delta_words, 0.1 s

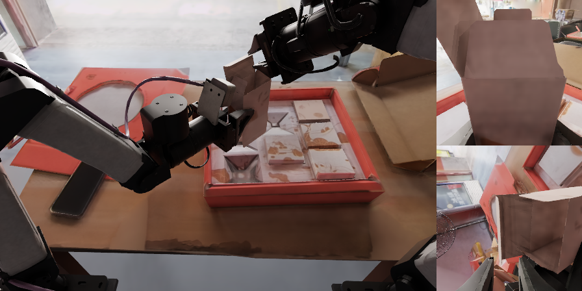R 61 274 473, -50 60 63, 37 80 -46, 20. L 34 389 469, 73 5 68, 68 -3 -73, 42. Camera 579, -2 73 69, 100 3 0

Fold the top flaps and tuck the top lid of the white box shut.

R right 11 near 12 tipaway 0 open 1 L right 10 up 5 near 12 tipaway 2 cw 4 close 5
